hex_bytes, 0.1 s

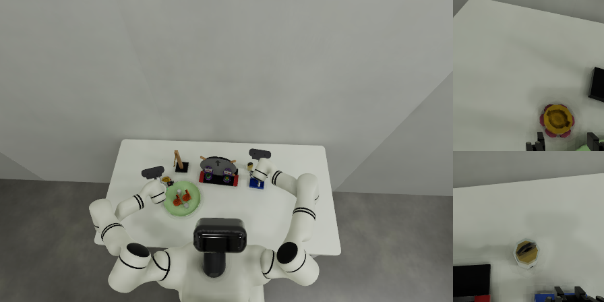R 154 1255 556, 7 93 36, 99 0 -17, 18. L -331 1270 513, -13 87 48, 96 0 27, 55. Camera 1330, -1 87 49, 100 1 0

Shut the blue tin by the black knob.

7AD7FF800800800800CF380080080080080080012C
